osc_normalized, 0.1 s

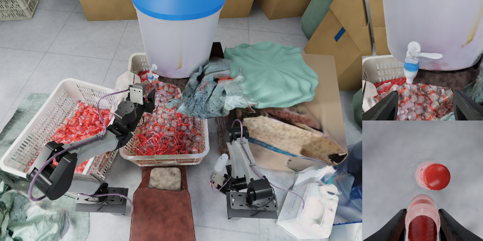R 135 -241 71, 15 35 -93, 91 -41 -1, 30. L 386 142 624, 96 -27 -5, -26 -96 11, 52. Camera -164 -1 1324, 50 0 -86, 3 -100 2

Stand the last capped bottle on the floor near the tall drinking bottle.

[-0.002, 0.002, -0.001, 0.000, 0.000, 0.000, 1.00, 0.021, -0.006, 0.014, 0.007, -0.015, 0.002, -0.16]
